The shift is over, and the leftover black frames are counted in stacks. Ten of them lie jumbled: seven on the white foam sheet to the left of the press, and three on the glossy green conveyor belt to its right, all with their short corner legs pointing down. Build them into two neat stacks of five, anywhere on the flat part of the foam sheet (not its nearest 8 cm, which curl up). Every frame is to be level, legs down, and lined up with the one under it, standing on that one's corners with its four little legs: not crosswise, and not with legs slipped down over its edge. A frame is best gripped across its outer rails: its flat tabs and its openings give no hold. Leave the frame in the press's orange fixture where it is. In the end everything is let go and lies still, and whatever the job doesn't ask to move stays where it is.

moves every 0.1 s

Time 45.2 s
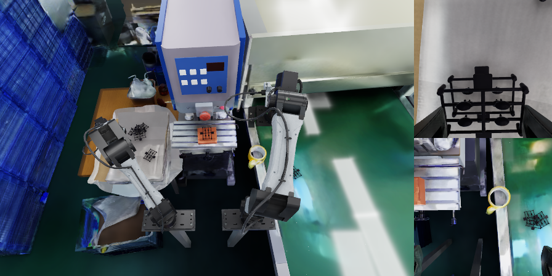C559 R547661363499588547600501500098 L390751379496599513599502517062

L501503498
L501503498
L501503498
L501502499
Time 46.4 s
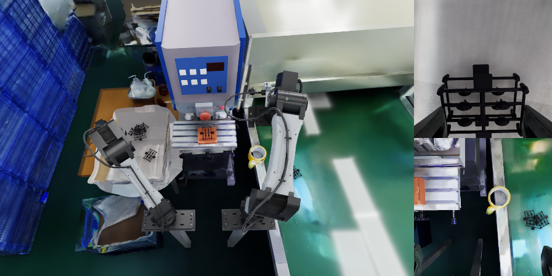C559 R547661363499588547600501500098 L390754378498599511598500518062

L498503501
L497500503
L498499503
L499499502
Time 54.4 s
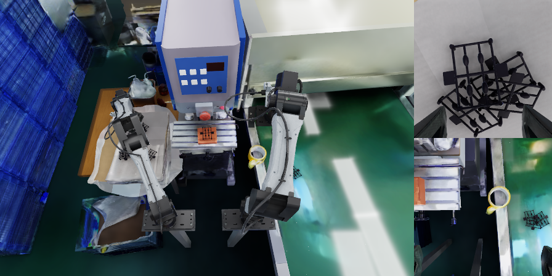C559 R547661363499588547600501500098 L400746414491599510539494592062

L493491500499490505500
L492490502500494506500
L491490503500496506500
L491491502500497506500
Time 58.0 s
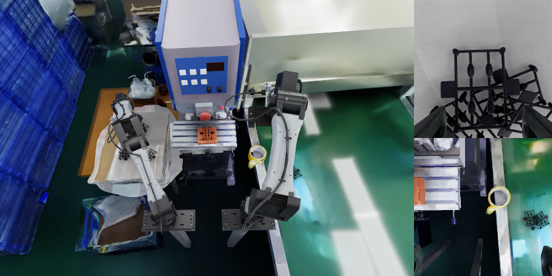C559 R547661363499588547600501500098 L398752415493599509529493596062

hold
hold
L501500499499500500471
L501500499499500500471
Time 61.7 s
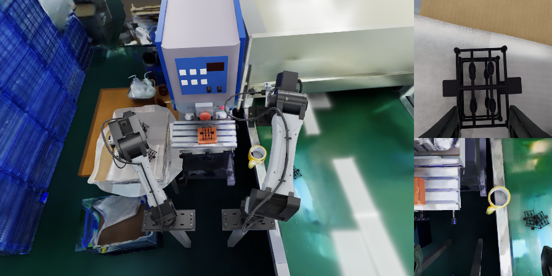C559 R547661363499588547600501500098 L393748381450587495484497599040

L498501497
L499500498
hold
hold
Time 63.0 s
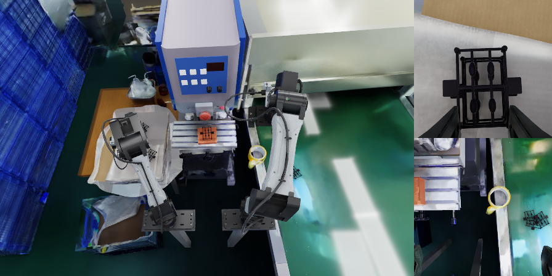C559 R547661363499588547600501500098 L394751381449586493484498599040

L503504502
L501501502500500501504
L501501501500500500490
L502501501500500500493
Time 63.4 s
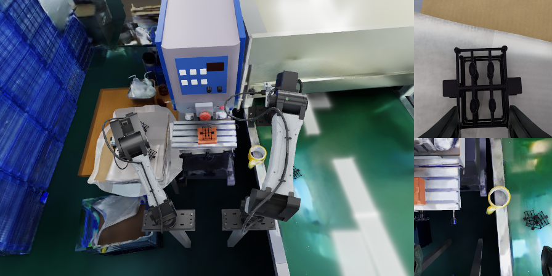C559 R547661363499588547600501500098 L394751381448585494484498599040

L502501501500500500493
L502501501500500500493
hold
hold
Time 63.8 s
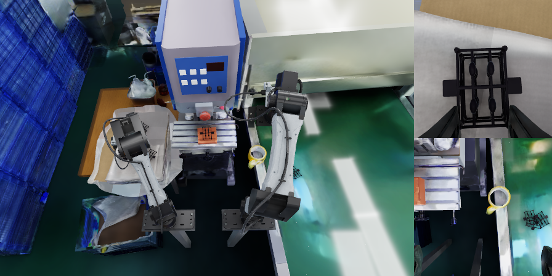C559 R547661363499588547600501500098 L394751381448585494485498599040

hold
hold
L499500500500499500521
L499500500500499500521
L500500500500499500515
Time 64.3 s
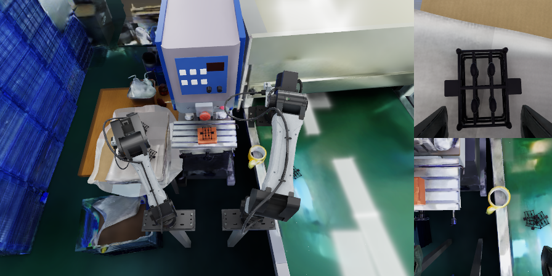C559 R547661363499588547600501500098 L394752381448585493484498599060

hold
hold
hold
L498492504502500501500
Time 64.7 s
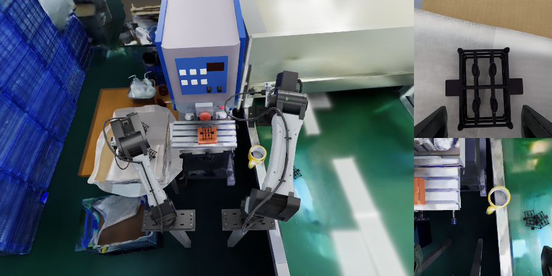C559 R547661363499588547600501500098 L394752381448585493484499599060

L497486507503500502500
L497474506504500502500
L498463505504500502500
L500458507504503502500
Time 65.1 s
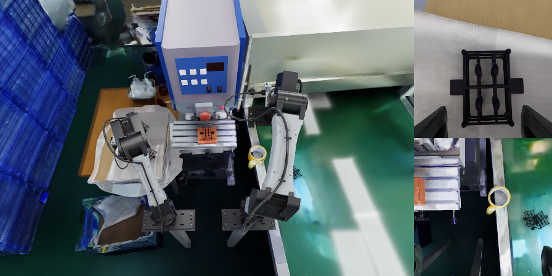C559 R547661363499588547600501500098 L394749380448585492484499599060

L502456512505505502500
L503467518504514501500
L505479521503522500500
L507487527502535498507
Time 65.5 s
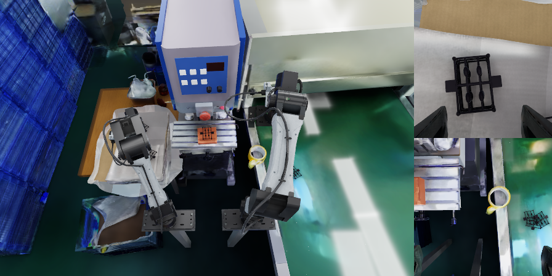C559 R547661363499588547600501500098 L395742383447585499495498600062

L509492531503545497507
L511492538504554497516
L511489545506560497512
L509486549507562497510
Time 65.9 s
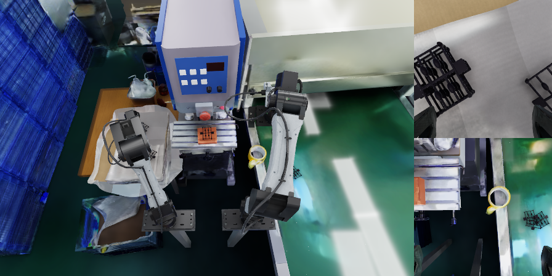C559 R547661363499588547600501500098 L400745389457588519541501591079

L508484550507563497500
L509484546507560498500
L510485545508556499500
L511490539507548499500
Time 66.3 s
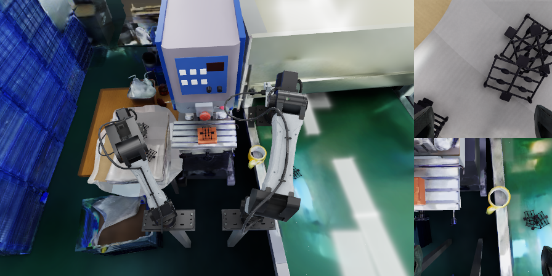C559 R547661363499588547600501500098 L401743399475589538581498559081

L513496532505541498500
L512500525504530498500
L510502521505521498500
L507508515505513498500
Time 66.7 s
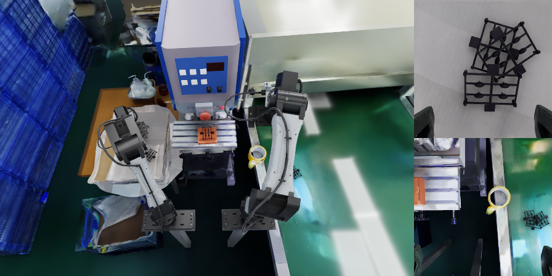C559 R547661363499588547600501500098 L404745404486589543593497537081

L505514512506509499500
L503509512507507499500
L502501512507506499500
L502495511507505499500
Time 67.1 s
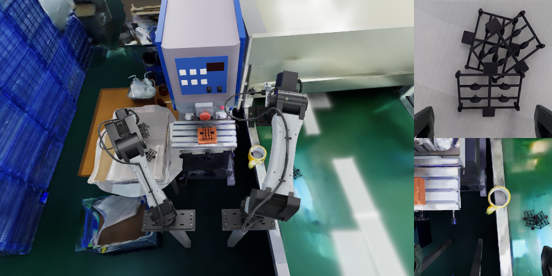C559 R547661363499588547600501500098 L404749404488590543594497533081

L502494510507504499500
L502494510507504499500
L502494510507504499500
L502496507505503499500
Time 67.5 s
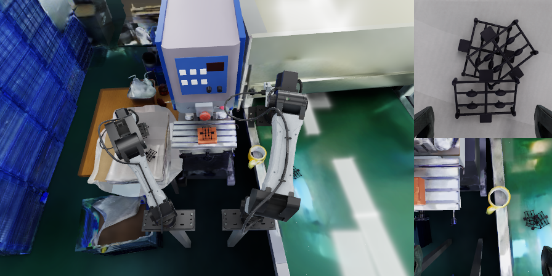C559 R547661363499588547600501500098 L404748406489588546595495531081

L502497504503502499500
L501498501
hold
hold
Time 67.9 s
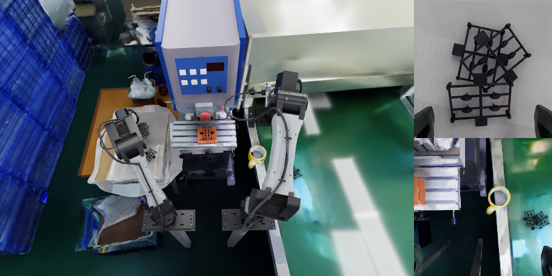C559 R547661363499588547600501500098 L405748407491587548595494529081

L498498499
L499498500
hold
L499498500
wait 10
L499501501
L499503502500499502500
L499509502500498504500
L499515502499497507500
L500521502499497506500
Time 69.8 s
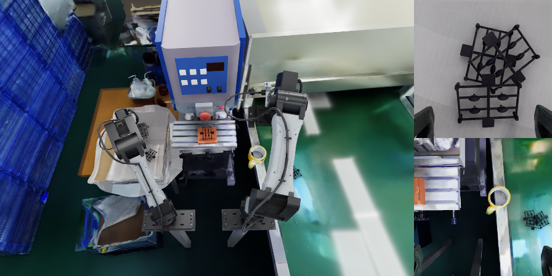C559 R547661363499588547600501500098 L403748407486587548595498531081

L502526501498497505500
L504527501498498502500
L505526498
L505521498
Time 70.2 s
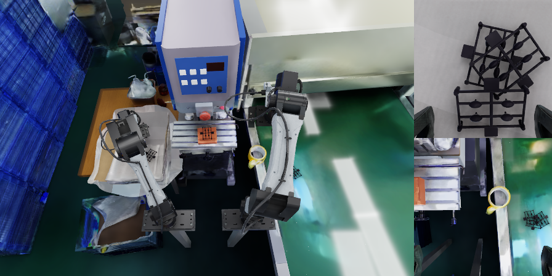C559 R547661363499588547600501500098 L403752408483586547595500532081

L505517498
L505516498
L506517498
L506517498
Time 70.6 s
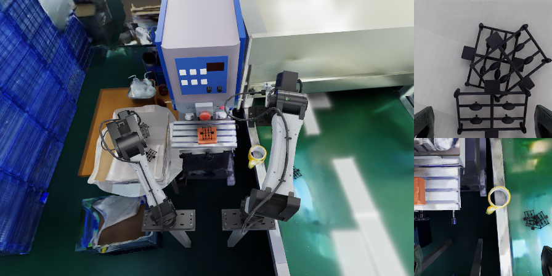C559 R547661363499588547600501500098 L403753408483586548595501533081

L506516497
L505510498
L501502500
L499498502
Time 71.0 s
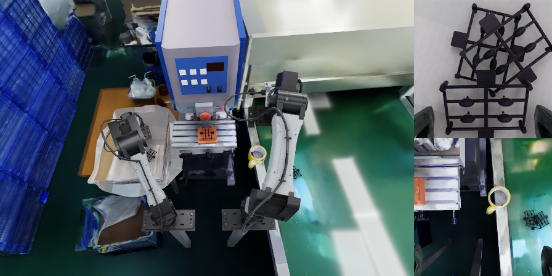C559 R547661363499588547600501500098 L405756407484587546594500533081

L498498502
L499498501
L499498501
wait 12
L499499500500500501473
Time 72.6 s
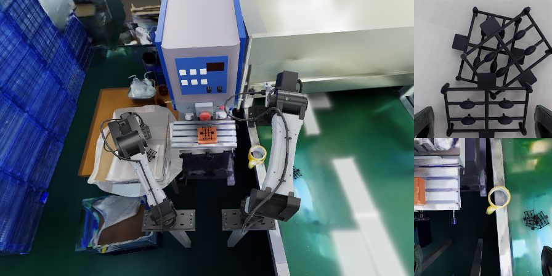C559 R547661363499588547600501500098 L404756407484587546594500533081

L500499500500500501473
L500499500500500500484
L500499500500500500493
L500499500500500500493
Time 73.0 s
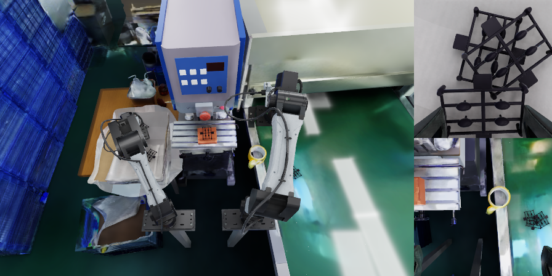C559 R547661363499588547600501500098 L404756407483587546594501533062

L500499500500500500493
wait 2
L499492503502500501490
L497484506504500502490
L497470505504500502490
L498457505504500502490
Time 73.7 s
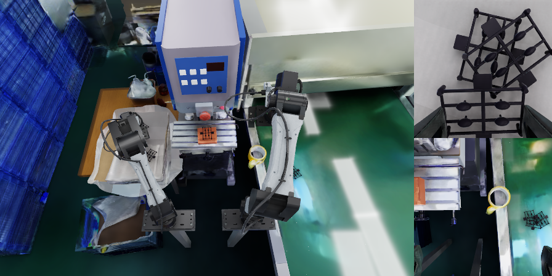C559 R547661363499588547600501500098 L404754407483587546594501533062

L499448503504500502490
L500447500504500502490
L499461493501501501490
L498475486
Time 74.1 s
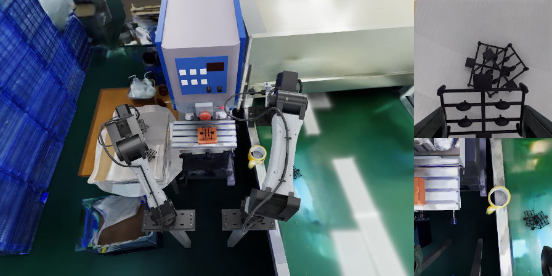C559 R547661363499588547600501500098 L404739408481584550594501533062

L494489476493503497490
L490496467488504496490
L484497455481506494490
L481494451478509492490
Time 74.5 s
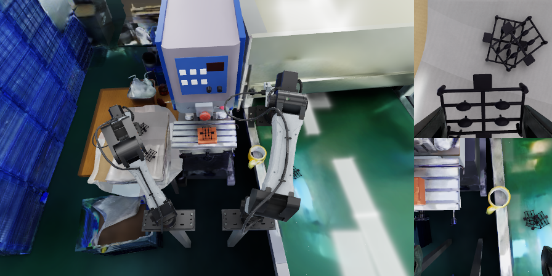C559 R547661363499588547600501500098 L399738399484591539595503531062

L483492451477511492490
L489498448475512491490
L497507449475511490490
L502514451476510490490
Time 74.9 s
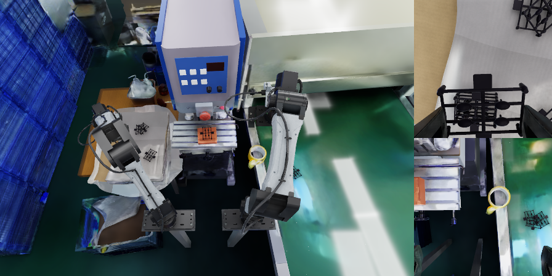C559 R547661363499588547600501500098 L391732390489596526597505525062

L504520459482507492490
L503522466487505493490
L503528477491503495490
L504536484493502496490
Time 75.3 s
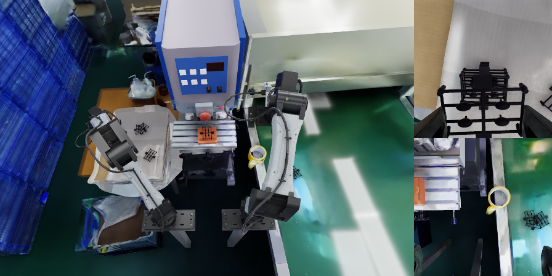C559 R547661363499588547600501500098 L389736381494599514598503520062

L506539487494502496490
L507537489495502496490
L505526491497501497490
L504517493498501498490
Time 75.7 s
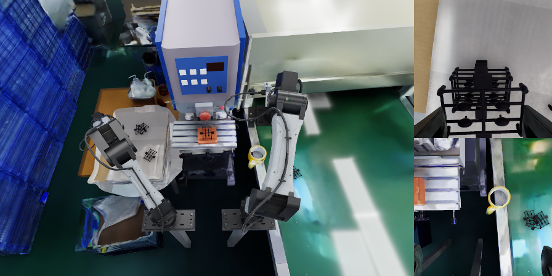C559 R547661363499588547600501500098 L390743380495599512598502518062

L504513493498501498490
L504512492497501498490
L505512491497500497490
L506512491497500497490
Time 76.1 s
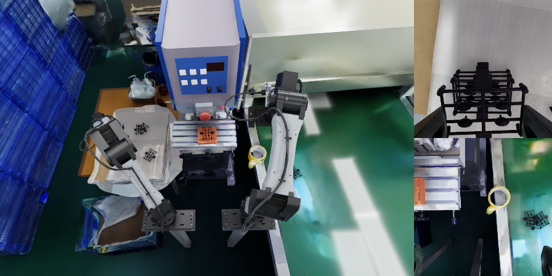C559 R547661363499588547600501500098 L390743380495599512598503518062

L505511492497500497490
L503509494498500498490
L501505496
L501501498
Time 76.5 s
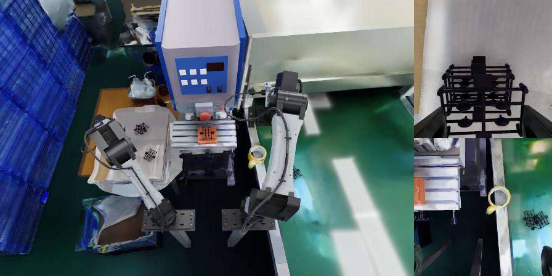C559 R547661363499588547600501500098 L391746378497599510598501518062

hold
L500498502
L500499501
L500498501
L500498501
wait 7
L500500501
L499501501501501499490
L498504501502501499490
L497507501503501498490
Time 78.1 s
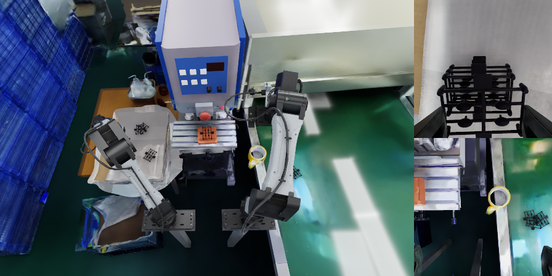C559 R547661363499588547600501500098 L391746378497599511598501518062

L496508501503501498490
L497508500502501498490
L500508500
L502508500
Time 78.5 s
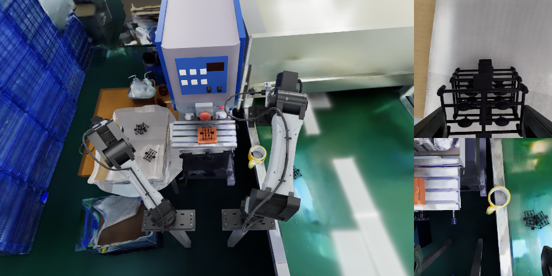C559 R547661363499588547600501500098 L389746379497599514598500517062

L503508500
L502508499
L502508499
L502507499
L501504500
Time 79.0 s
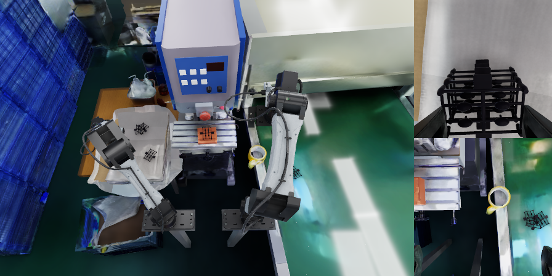C559 R547661363499588547600501500098 L390748378499599513599499517062

hold
hold
hold
L499499501500500500521
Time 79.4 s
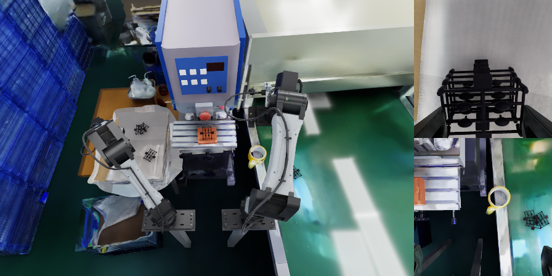C559 R547661363499588547600501500098 L390748378499599513599499517062

L499499501500500500521
L499499501500500500515
hold
hold
hold
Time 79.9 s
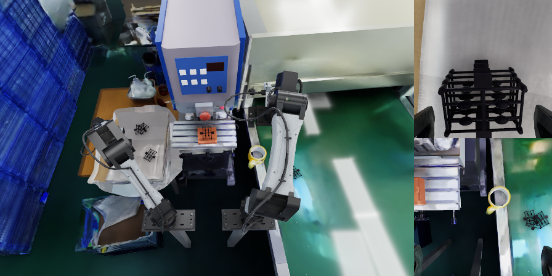C559 R547661363499588547600501500098 L390748378499599513599499517081

L498493502502500501500
L497487503503500502500
L498478502503500503500
L499468500503500503500
L501466504503499503500
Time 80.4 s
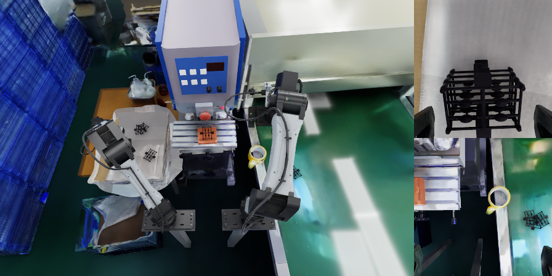C559 R547661363499588547600501500098 L390748379499599513599498517081

L503467509503499503500
L507476522504492503500
L510484532504486503500
L516490546505476503500
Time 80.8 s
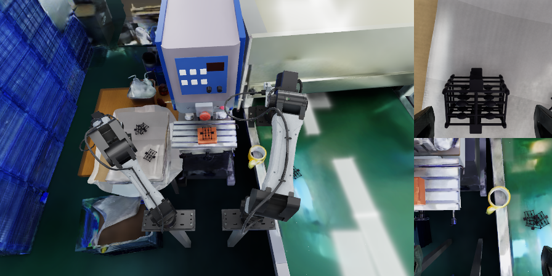C559 R547661363499588547600501500098 L391742382498599516598499521081

L518496554505467503500
L518504558505459503500
L517510557504454503500
L513508553504455504500
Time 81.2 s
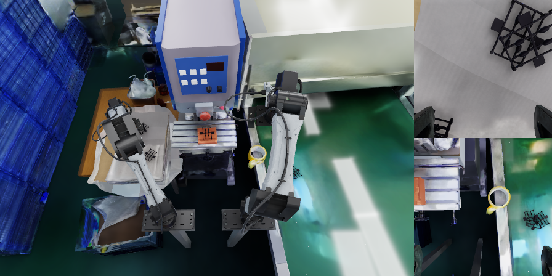C559 R547661363499588547600501500098 L400743404491598520586498552081

L510505547504456505500
L507503536503463505500
L505502528501469505500
L502504517499478504500
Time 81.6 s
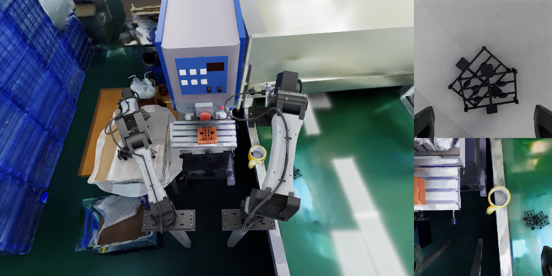C559 R547661363499588547600501500098 L404744420483596520566496575081

L501504510498485504500
L499507500497490503500
L498508496497493503500
L498506496497495503500
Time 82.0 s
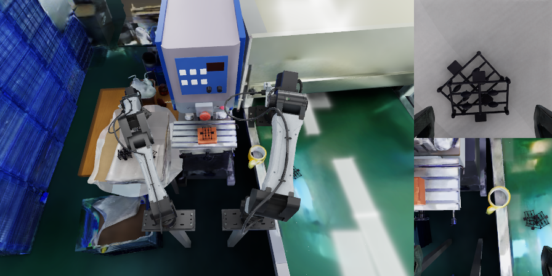C559 R547661363499588547600501500098 L405746421482597518560497580081

L498503498498497504500
L498501499499497504500
L497499499499498504500
L498499499499498504500
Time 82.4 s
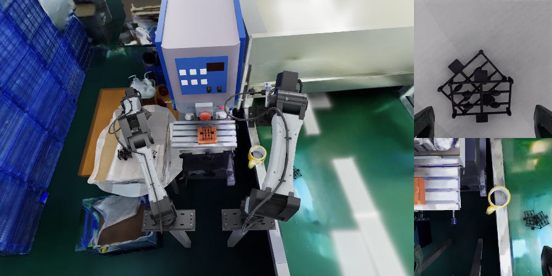C559 R547661363499588547600501500098 L405747421482597517559497581081

L498499499499498504500
L499500500499498503500
hold
hold
